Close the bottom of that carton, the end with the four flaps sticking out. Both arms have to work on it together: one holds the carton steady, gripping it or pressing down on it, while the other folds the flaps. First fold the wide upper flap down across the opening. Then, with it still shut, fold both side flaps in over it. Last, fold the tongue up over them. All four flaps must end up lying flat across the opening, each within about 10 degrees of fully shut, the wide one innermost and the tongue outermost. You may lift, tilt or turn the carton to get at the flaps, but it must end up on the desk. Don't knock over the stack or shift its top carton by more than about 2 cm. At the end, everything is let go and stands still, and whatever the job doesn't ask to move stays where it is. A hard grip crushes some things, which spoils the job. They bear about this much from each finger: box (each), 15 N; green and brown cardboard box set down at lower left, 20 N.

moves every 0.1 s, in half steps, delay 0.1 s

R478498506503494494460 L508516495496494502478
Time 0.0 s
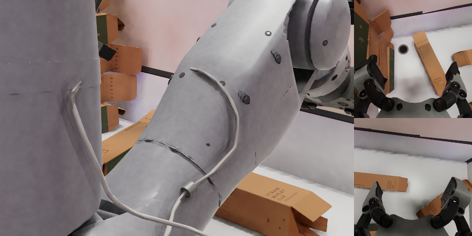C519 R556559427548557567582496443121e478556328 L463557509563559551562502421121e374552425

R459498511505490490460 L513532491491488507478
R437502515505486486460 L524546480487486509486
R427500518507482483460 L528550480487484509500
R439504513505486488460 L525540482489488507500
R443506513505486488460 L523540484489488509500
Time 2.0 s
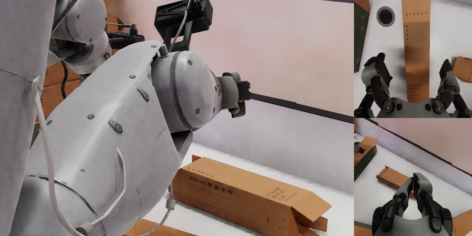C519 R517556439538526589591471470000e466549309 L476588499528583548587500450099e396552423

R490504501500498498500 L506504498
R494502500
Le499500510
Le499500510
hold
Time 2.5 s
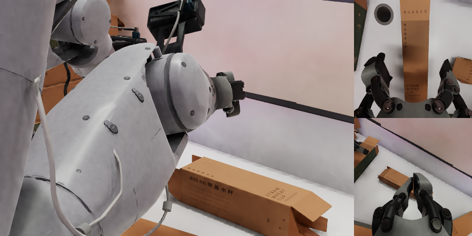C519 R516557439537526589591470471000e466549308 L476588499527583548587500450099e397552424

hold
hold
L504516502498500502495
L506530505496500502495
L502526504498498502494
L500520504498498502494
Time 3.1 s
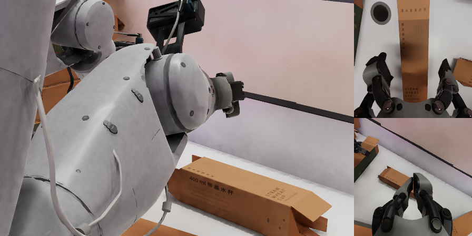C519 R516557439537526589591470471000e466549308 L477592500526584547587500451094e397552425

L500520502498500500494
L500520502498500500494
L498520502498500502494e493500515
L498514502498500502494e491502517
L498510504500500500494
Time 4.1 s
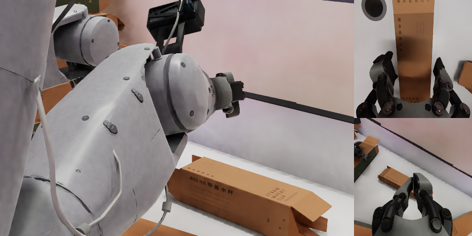C519 R516557439537526589591470471000e466549308 L478599500526586544587500450073e397552427

L498502502500500500494
L498502500500500500494
L498502500500500500495
hold
hold
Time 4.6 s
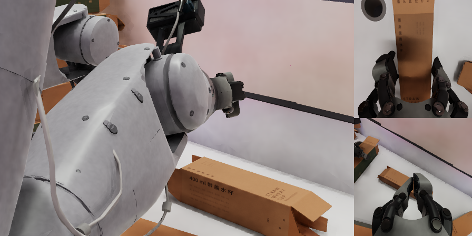C519 R516557439537526589591470471000e466548308 L478598500526586545587500450067e397552427

R498500500502496498505 L498474500500500500495
R494500500503494494500 L498446500500500500505
R490502501503492492500 L504424504502496494500
R484502503503492492500 L508420503501494490500
R482502505503492492500 L506428502499494490500
R475500508505490492500 L506430503497488482500
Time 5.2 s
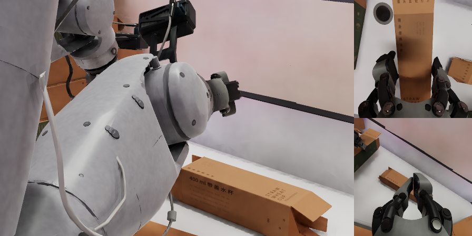C519 R513556439533521592590465475000e468548306 L477584500528585544588496453067e398552427

R467498509505488490500 L506430503494482474500
R459500509505488488500 L508434501492482471500
R457500512505488488500 L510442499492482471500
R451502514505488490500 L510448499492480471500
R451498514507488489500 L512450499492480473500e502500496
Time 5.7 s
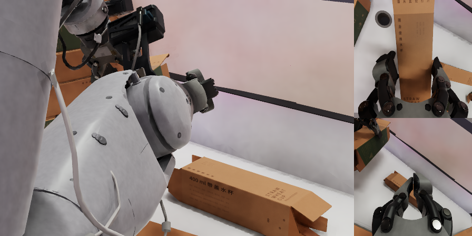C519 R503556442526513596588456482000e469547304 L479568500541580544591471469067e401551424

R447498514507488489500 L510456499490482473500e496500500
R445498515505488488500 L510458501494484472500
R441496517505488488500 L508466501494480472500
R439494519507486487500 L510474497490480473500
R463496513503492494500 L506486498493490483500e494502495
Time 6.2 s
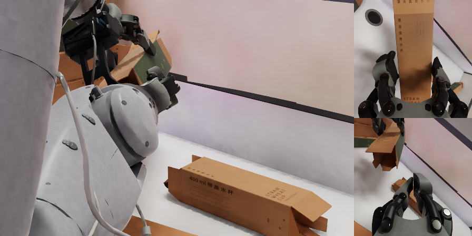C519 R488555446516506598584447489000e470547305 L482559500552572546584447488067e401551421

R469498511504494496500 L502492500497494488500e486504503
R481496508504496496500e500502504 L500494500500496494500e483504509
R475496508504494496500 L504494496498496494500
R471494510503494494500 L504492500499494492500
R473496508502494496500 L504494498497494492500
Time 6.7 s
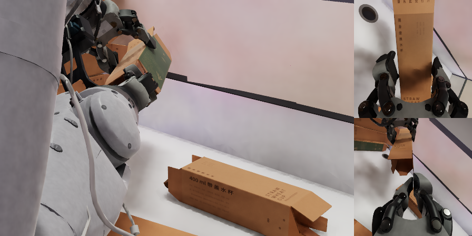C519 R482555448513504599582443491000e470548306 L482558500555569547581441492067e400551420

R479496508504496498500
R481496508504496496500 L502496500
R481498508502496496500 L502496500
R484496505502496498500
R486496505504496498500
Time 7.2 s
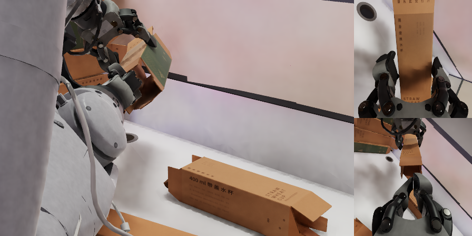C519 R478554449510502599581441493000e469548307 L482558500555569547580440494067e400551418

R486496505504496498500
R484498505502496498500
R488496505
R496496504
R498498502
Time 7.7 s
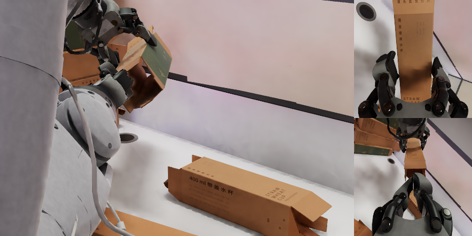C519 R475554450508501600580440494000e469549309 L482557500555569547580440494067e400551418

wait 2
R502490520
R503482536
R496472548
R488470551
R492478555
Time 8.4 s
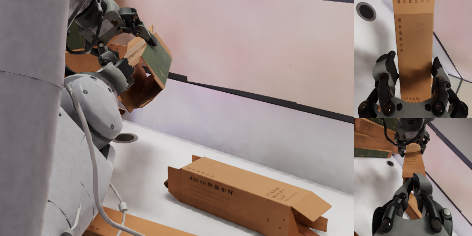C519 R474550458508501600580440494000e469552315 L482557500555569547580440494067e400551418

R500488554
R517514539
R528530522
R525528508
R521524506
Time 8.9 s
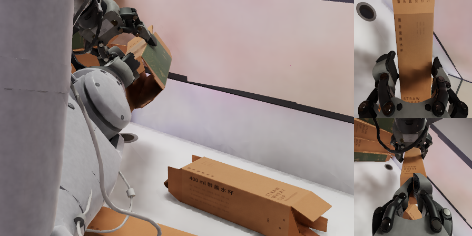C519 R477553466508500600580440494000e469555324 L482557500555569547580440494067e400551418

R521524506
R525524506
R520518504
R512510503
R510510503
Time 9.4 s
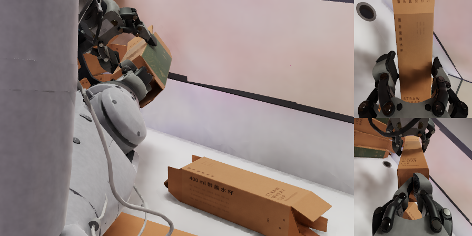C519 R481558467508501600580440494000e471556325 L482557500555569547580440494067e400551418

R510508505
R512510505
R510508505
R509504509
R505500512
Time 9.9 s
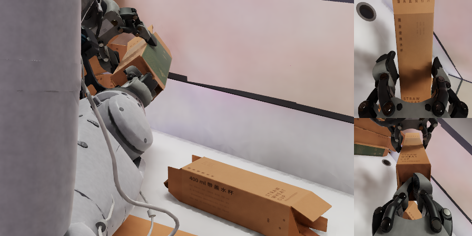C519 R483561469508501600580440494000e471556326 L482557500555569547580440494067e400551418

R503498508
hold
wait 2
R498500480
R495504460
R480518449
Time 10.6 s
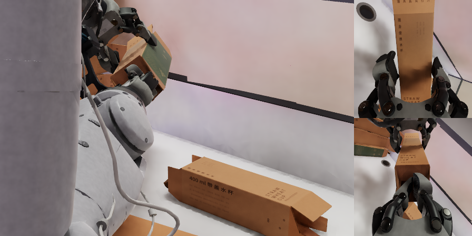C519 R482560466508500600580440493000e471555325 L482557500555569547580440494067e401551418

R468528450
R454536474
R450540496
R464530521
R481516534
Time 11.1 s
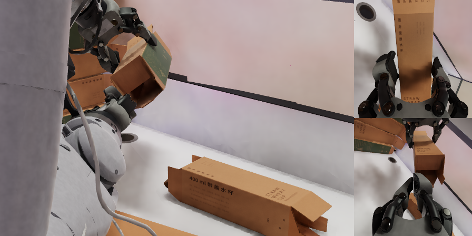C519 R473568462508501600580440494000e468554321 L482557500555569547580440494067e401551418

R510490527
R527478514
R537472511
R537474513
R529480514
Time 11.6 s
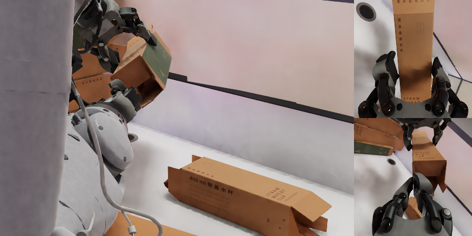C519 R479564468508501600580440494000e469555325 L482557500555569547580440494067e401551418

R525484512
R515490489
R509490467
R518488452
R532478449
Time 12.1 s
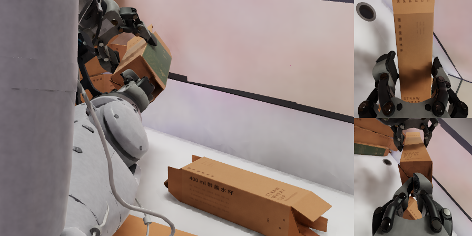C519 R482560464508500600580441494000e472555323 L482557500555569547580440494067e401551418

R550466468
R555462489
R545470514
R529480530
R498502526
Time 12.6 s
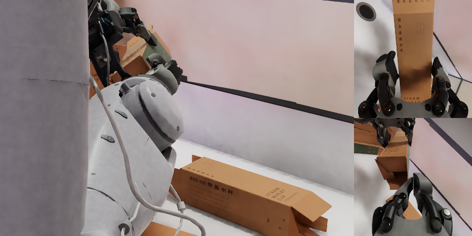C519 R492553463508501600580440494000e475554320 L482557500555569547580440494067e401551418

R477516518
R465526517
R467524519
R475518518
R481512518
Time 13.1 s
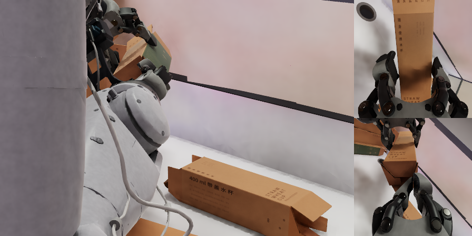C519 R486559468508500600580440494000e473555324 L482557500555569547580440494067e400551418

R485508491
R487504465
R494524448
R504538446
R523556464
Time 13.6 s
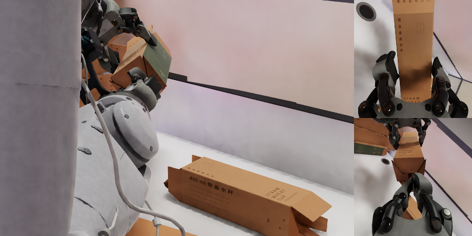C519 R485563460508499600580440493000e473554321 L482557500555569547580440494067e400551418

R537566483
R530546494
R527534514
R531534532
R515508531
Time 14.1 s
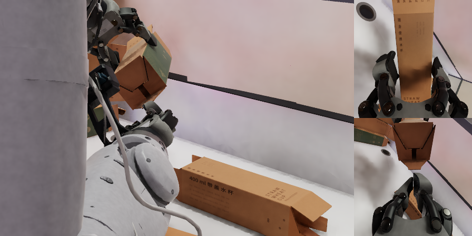C519 R492574462508501600580440494000e475554321 L482557500555569547580440494067e400551418

R490474525
R470456521
R463450517e496502504
R467454519e497502508
R472458522
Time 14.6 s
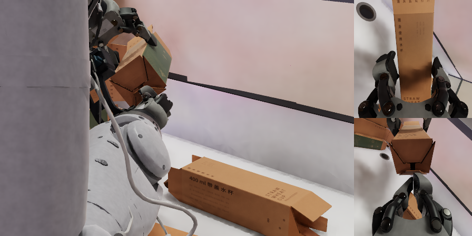C519 R487565466508501600580440494000e474555325 L482557500555569547580440494067e400551418

R485476513
R492488505
R498496500
hold
hold
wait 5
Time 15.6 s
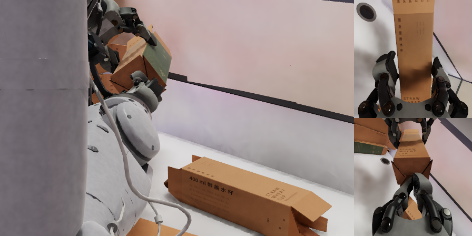C519 R485562468508500600580440494000e473555324 L482557500555569547580440494067e400551419

hold
R502500470498502502540 L498504500502506506500
R503500440498506504540 L496506500505510514500
R507506443496506504540 L495502506507506511500
R516508445493508509540 L495506506507510515500
R529502439493512513530 L492518505510516525500
R537500439493512515515 L491522507512518527500
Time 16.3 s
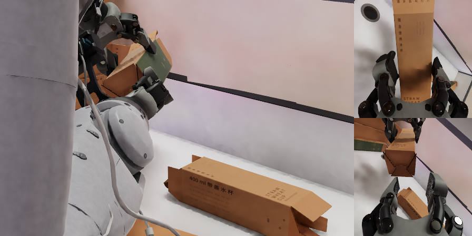C519 R487561455514503599583445490068e472552314 L481561499550575544586453483067e398552424

R544500444493514515500 L491526507510518527500e498500522
R550496454491514513500 L489534507510516527500e501500516
R551496460491514513500 L492538505510516525500
R553492466493512513500 L492546505510518527500
R554496472493512513500 L491550507510518527500
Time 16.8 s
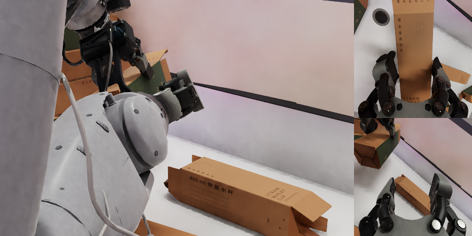C519 R499559444524512596588456484071e470548306 L479571499538582543591477465067e397552430

R554494475493514513500 L493556507510518527500
R551494480493514513500 L495560506512518527500
R541494487495512510500 L498562506510514519500e501500492
R531496491497510508500 L498558504505508512500e505502482
R523498492497508508500 L496552502503502508500
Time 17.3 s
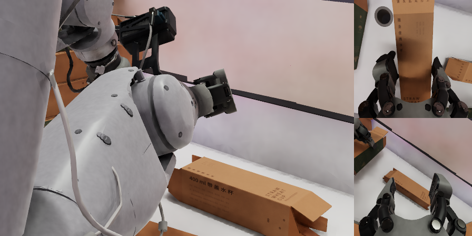C519 R509558440532520593590464477071e469547305 L478587499527586544587497451067e395552432

R522496494497506506500 L497540506504502506500
R514496497 L500520504
R514498497498504504500 L500516502
R514500497498506506500 L502516504
R516498497498506504500 L500520502
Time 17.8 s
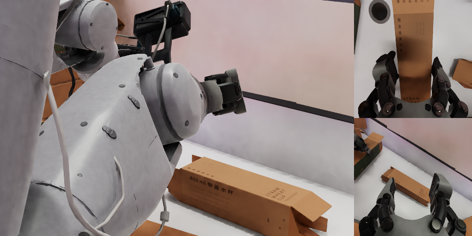C519 R512557439534524591591468474071e468548306 L477594500526586545587500451067e395552431

R514498497498506504500 L500516504
R512498497498506504500 L500514504
R510500499 L498510504e507500489
R512500499 L498508504e507500489
R512500497 L498510506
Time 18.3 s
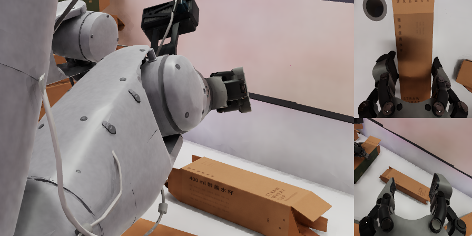C519 R515556439536525590591470472071e467548307 L477598499526586545587500450067e395552429

R510502497 L498508506
R508502497 L500504504
R506502498 L500500504
R504502498
R504502498
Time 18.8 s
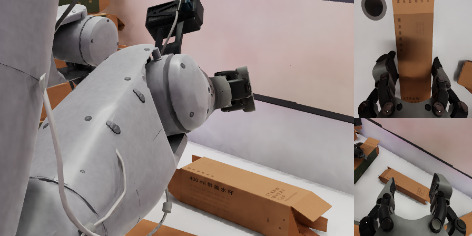C519 R515556439537525590591470471071e467548307 L477599500526586545587500451067e395552429

R504504498
R502502500
hold
L500500502500500500533
L500498502500500500533
L502482502500500500522
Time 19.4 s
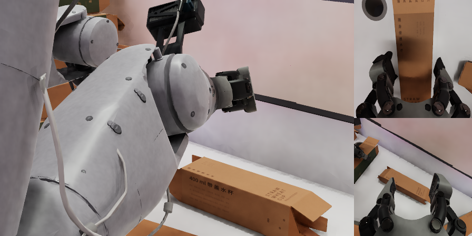C519 R516556439537525589591470471071e468548307 L477599500526586545587500451094e395552429

L502468504502500500505
L507444509508500495500
L507430507510500495500
L507424507510500495500
L507422509509502493500
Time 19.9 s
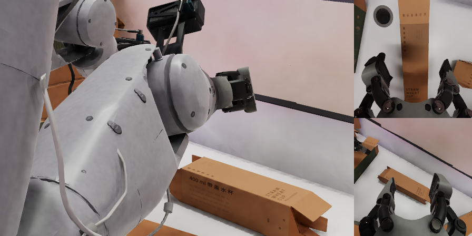C519 R516556439537525589591470471071e468548307 L478586501527583549587500451098e396552429

L505452508508500495500
L502482504e507500491
Le507500489
hold
hold
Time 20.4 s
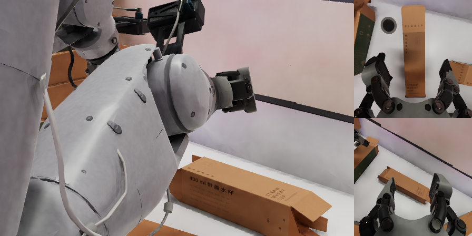C519 R516556439537525589591470471071e468548307 L478580502529581551587500451098e396552429

hold
hold
hold
hold
hold
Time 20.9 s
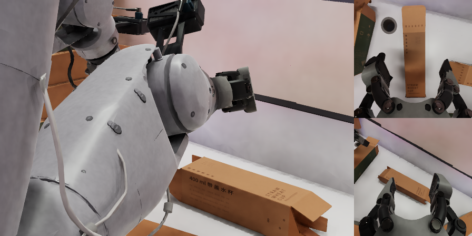C519 R516556439537525589591470471071e468548307 L478580502529581551587500451098e396552429

hold
hold
hold
hold
hold
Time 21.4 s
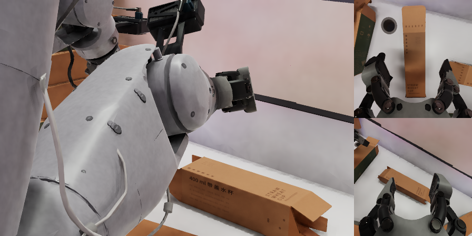C519 R516556439537525589591470471071e468548307 L478580502529581551587500451098e396552429

hold
hold
hold
hold
hold
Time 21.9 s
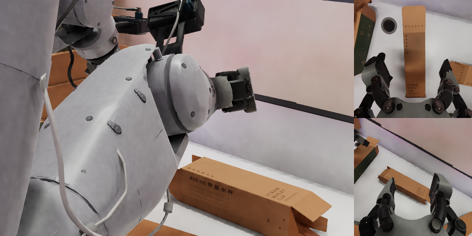C519 R516556439537525589591470471071e468548307 L478580502529581551587500451098e396552429

done
